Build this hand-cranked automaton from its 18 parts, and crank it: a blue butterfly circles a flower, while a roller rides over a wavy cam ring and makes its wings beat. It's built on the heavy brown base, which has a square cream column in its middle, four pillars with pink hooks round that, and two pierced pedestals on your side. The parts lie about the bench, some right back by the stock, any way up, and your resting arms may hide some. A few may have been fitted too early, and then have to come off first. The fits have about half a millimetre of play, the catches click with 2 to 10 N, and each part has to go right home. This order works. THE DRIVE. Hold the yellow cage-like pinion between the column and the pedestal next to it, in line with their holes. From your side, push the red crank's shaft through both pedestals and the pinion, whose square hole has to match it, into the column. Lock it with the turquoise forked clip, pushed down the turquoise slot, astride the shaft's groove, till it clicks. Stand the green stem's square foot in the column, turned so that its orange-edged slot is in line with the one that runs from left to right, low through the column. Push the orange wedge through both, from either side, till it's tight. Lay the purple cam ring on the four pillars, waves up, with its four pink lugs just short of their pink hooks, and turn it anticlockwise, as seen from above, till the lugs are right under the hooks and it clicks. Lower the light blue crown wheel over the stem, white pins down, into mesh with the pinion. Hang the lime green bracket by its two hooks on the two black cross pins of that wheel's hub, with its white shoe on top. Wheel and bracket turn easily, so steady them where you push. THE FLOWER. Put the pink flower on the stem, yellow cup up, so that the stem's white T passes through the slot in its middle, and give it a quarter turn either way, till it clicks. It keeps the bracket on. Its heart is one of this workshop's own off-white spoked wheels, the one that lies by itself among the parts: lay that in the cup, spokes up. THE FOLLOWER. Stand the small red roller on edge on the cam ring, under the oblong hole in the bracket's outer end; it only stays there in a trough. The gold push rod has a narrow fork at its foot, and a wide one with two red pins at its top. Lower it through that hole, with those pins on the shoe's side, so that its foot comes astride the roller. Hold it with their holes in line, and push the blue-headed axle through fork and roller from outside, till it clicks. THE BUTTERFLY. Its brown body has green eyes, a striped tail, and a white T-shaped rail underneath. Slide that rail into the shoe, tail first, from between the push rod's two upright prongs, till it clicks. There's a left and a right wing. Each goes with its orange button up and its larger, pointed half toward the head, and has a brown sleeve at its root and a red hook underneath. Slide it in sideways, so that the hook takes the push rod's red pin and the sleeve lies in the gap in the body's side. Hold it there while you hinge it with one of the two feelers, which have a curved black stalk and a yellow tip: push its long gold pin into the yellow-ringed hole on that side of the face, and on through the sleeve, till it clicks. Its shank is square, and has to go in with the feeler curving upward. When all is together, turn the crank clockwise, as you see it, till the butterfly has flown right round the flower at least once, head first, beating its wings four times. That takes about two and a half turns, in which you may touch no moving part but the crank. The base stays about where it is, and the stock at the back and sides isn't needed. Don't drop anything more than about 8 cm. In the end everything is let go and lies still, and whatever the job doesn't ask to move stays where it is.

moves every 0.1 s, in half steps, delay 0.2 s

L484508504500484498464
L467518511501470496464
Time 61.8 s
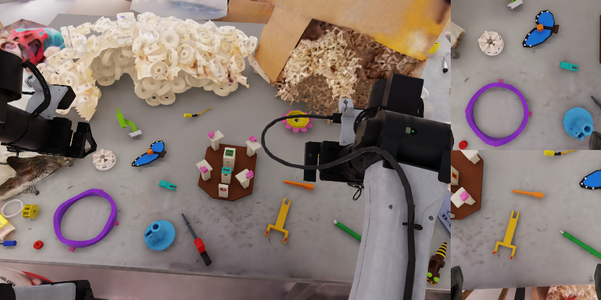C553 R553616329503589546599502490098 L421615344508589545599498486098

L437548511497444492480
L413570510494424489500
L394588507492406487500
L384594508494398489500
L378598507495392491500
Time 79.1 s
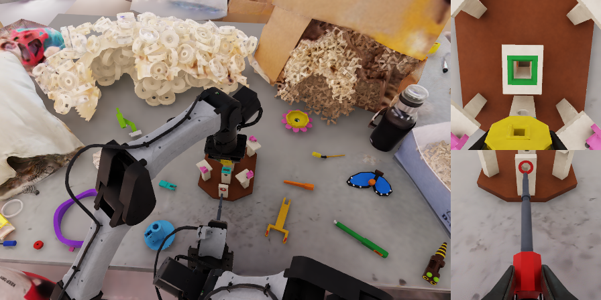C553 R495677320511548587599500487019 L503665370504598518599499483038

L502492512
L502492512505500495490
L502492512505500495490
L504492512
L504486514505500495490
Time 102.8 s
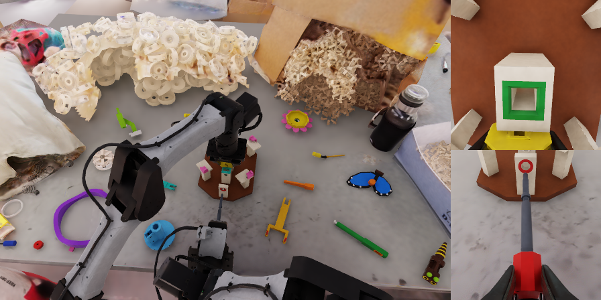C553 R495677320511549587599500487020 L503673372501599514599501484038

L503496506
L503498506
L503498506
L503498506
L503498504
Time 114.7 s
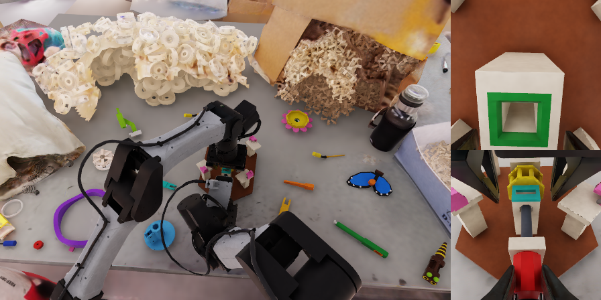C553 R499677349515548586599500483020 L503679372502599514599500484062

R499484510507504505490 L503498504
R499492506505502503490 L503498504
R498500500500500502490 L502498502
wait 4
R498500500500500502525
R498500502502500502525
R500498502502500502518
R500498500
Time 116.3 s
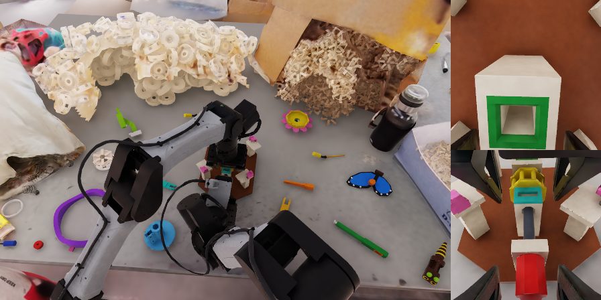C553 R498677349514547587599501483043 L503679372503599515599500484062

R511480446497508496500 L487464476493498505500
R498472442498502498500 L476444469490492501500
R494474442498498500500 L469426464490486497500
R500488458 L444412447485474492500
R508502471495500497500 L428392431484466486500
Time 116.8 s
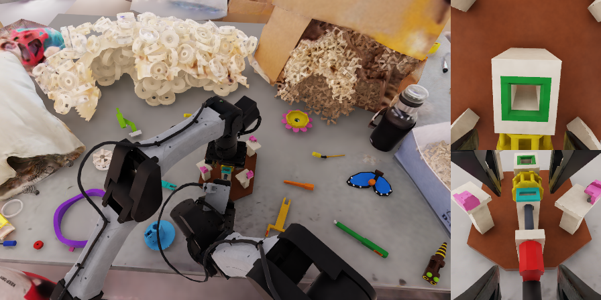C553 R497673345515547587598502482043 L502675371502599513599501484062

R516510482495502495500 L403396427479452481500
R516510486495502495500 L391414430475442479500
R514508486497502496500 L395462456466428474500
R513506488 L404502479462420471500
R509504491 L407540497453410468500
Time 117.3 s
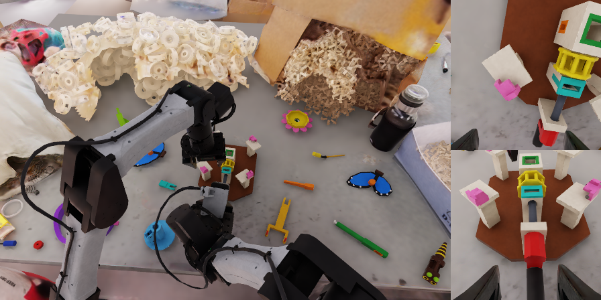C553 R496671341514547587599502484043 L487659362508600505599492509062

R503500494 L410556508451404466500
L415554514453402464500
L418554517455402464500
L423556511455410466500
L428562508455418470500
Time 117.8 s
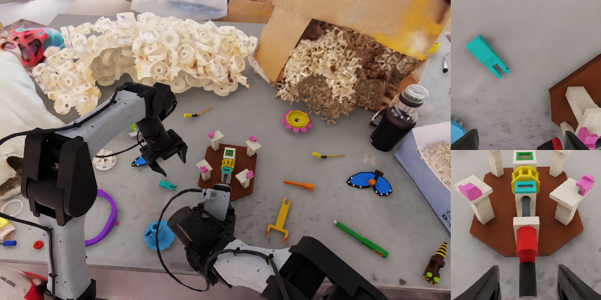C553 R497671340515547587598501483043 L463668365525596489574488566062

L449554499463440477500
L467542492469460482500
L490522485480478487500
L506510483486488490500
L511504480489494491500
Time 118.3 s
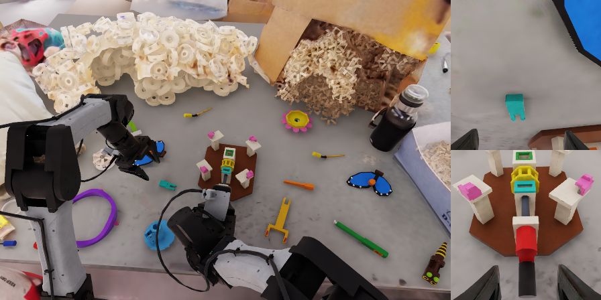C553 R497671339515547587598501483043 L447678369543589487538496592062

L509504481489494493500
L509504479489496493500
L509504479489496493500
L507502481489498495500
L504500487492498497500
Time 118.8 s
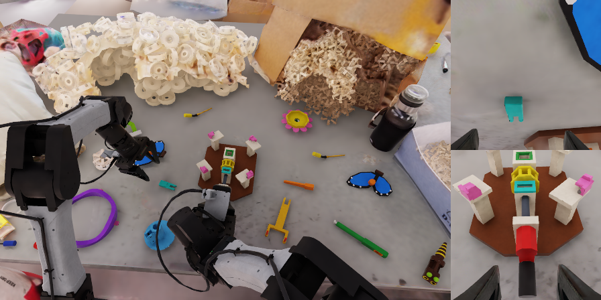C553 R497671339515547587598501483043 L447679369545588486535497594062

L503498490494498499500
L501500492
L499500494
L499502494
hold
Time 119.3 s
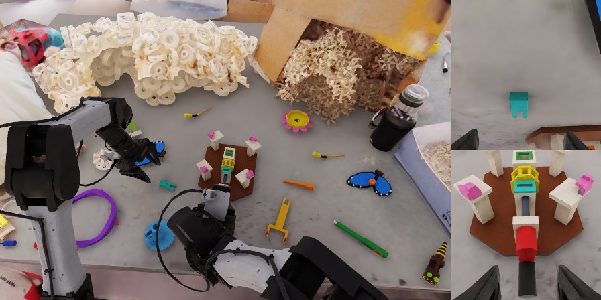C553 R497671339515547587598501483043 L448678367547587484534499594062

hold
hold
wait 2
L511512505504502499491
L521522505506502499491
L519522509508502499484
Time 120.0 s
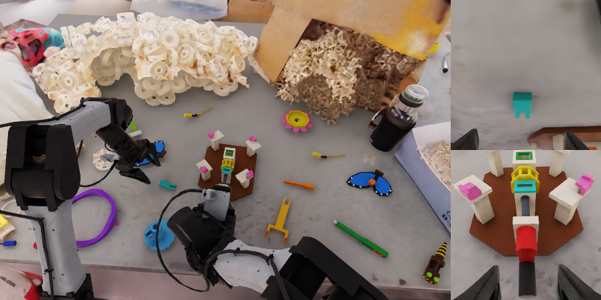C553 R497671339515547587598501483043 L448679366547587483534500594060

L522524511508502499489
L518524514508500499494
L517526510506500499500
L517526508
L514520510506500499500
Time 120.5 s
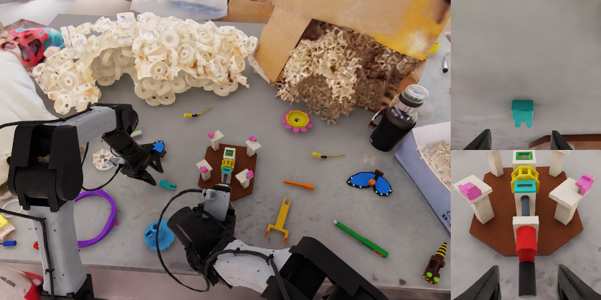C553 R497671339515547587598501483043 L451683365546587483535500594043

L511518509
L509518507504500497500
L508518503
L508516503502502498500
L508512503
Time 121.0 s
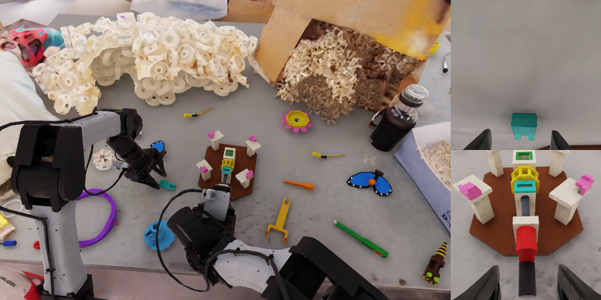C553 R497671339515547587598501483043 L452686364546587483535500594043

L507508507
L507506507
L505504509
L505504507
L505504507
L505504507
L503502506
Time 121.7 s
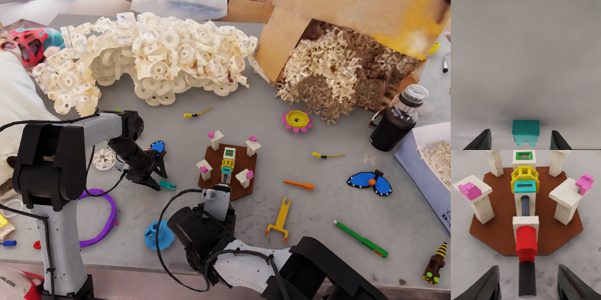C553 R497671339515547587598501483043 L453687364546587482535501594043

L501502504
hold
L500498502502500500491
L500498502500500500491
L500498500500500500482
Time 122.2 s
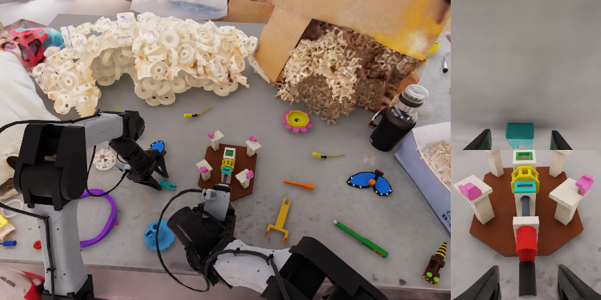C553 R497671339515547587598501483043 L454688364547587483535500594041

L500498500500500500482
L500498500500500500482
L500498500500500500486
L500498500500500500488
L500498500500500500492
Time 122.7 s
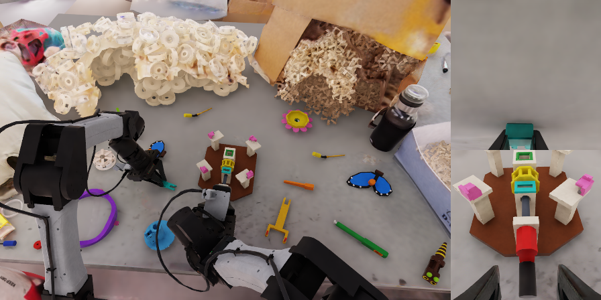C553 R497671339515547587598501483043 L454688364547587483535499594017

L500498500500500500492
L500498500500500500492
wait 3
R506508497486502512500 L497488492496500503490
R510514497473504524500 L496476486494500503490
R525498503459514552500 L494456489503510510490
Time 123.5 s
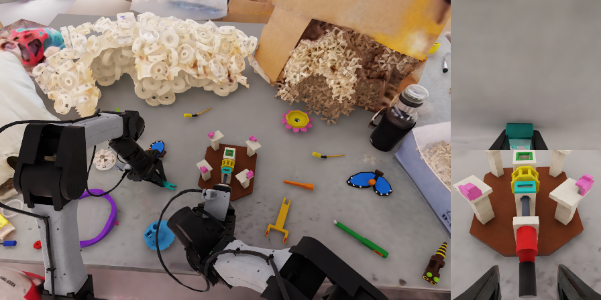C553 R497671339515548587598501483043 L454688364547587483535499594017

R534474511450526576500 L495436497517522518490
R539446523449536596500 L512412511540540527490
R537438523446542606500 L523390521559554534490
R537440521445544611500 L541384533578566540490
R535442517445544615500 L550390544589570542490
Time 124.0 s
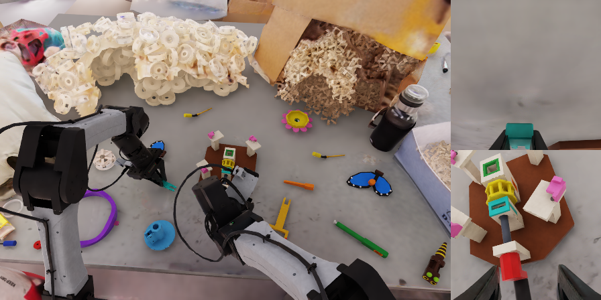C553 R506664345507566575587533463043 L456682362538591482546498589017

R535438517449546616500 L555406547593570546490
R533436522454546617500 L557414551595568545490
R532442526459542611500 L557420549597562545490
R532442528466540602500 L559418548599558543490
R525456521476528574500 L566406552604552540490
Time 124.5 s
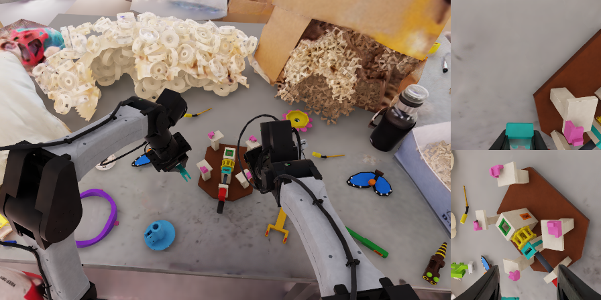C553 R522649356483577562530564429043 L471665364516597515583478550017

R521466517484520549500 L574394554610548535490
R503482506490508530500 L580390552611540529490
R494488501493502519500 L583388549612534523490
R490492497496498513500 L579408544603524516490
R492492499497498510500 L576424536594518511490
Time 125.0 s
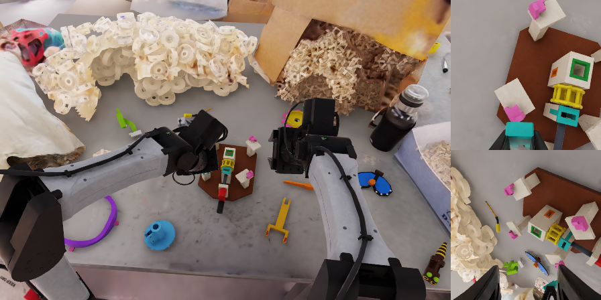C553 R530642361469574560493561421043 L488657364511581558599486502017

R492492501497498508500 L557448531575510504490
R494492501497496508500 L542468527559504500490
R496494501499498506500 L522492525538498499490
R498496500 L509508521526496496490
L502504518517494494490
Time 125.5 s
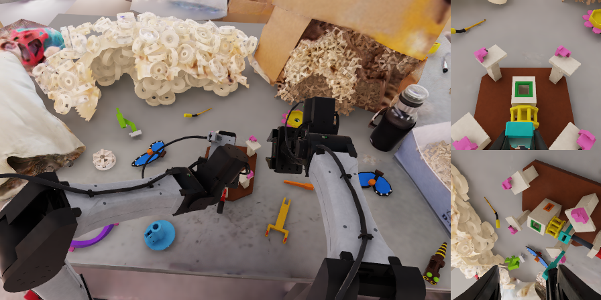C553 R528641361466573559491560420043 L501656363517555582598499480017

L502498514513496490490
L502486514513496490490
L502482514511494490490
L502480514511496492490
L502480514511496492490
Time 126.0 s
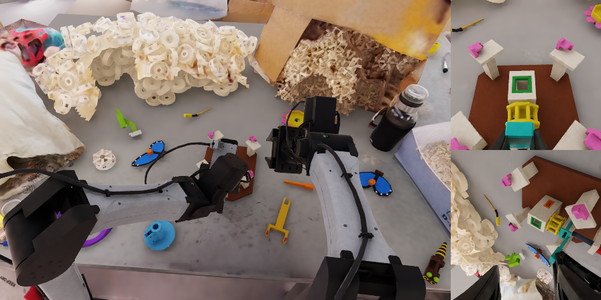C553 R528641361465573558490559420043 L502661364517553583598501480017

L502480514511496492490
L504480514511496492490
L502482512509496493490
L499486508508496497490
L497492506506496499490
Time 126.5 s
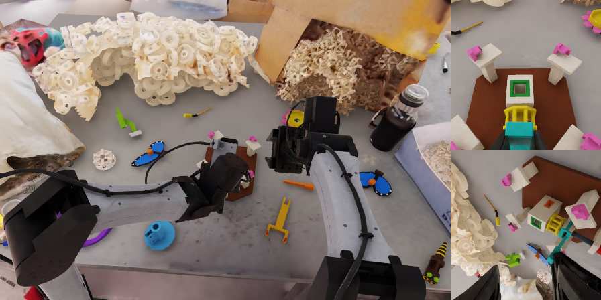C553 R528641361465573558490559420043 L502660364518551584598499480017

L496496503
hold
hold
hold
hold
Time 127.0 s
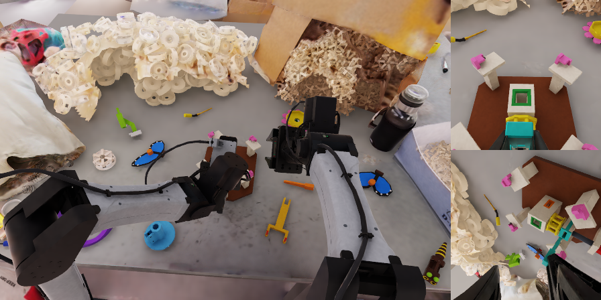C553 R528641361465573558490559420043 L502658366517548586598498482017

hold
L500506498
L500510498
L500514498496500503490
L500514500
L500514500496500503490
L502512500
L502512500
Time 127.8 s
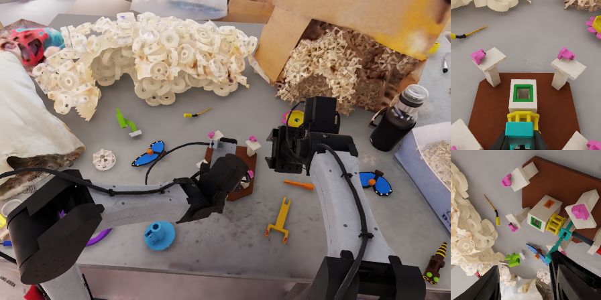C553 R528641361465573558490559420043 L502661365516549586598500482017

L502512500496500503490
L502508500
L502504500
hold
hold
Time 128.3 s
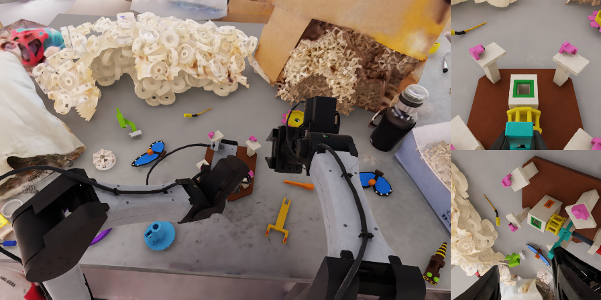C553 R528641361465573558490559420043 L502663365515550585598501482017

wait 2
L498532488491504507490
L493562479482508513490
L493562481485506510490
L494558485489506506490
L487570478485506508490
L480588470482506513490
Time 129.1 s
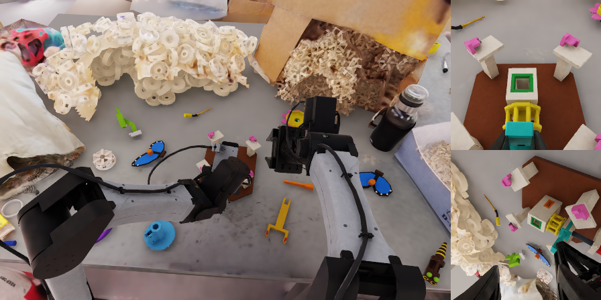C553 R528641361465573558490559420043 L502666366515552584598502481017

L472608459474508520490
L461626451468508529490
L454632446464508533490
L447638437459510538490
L447638439459510538490
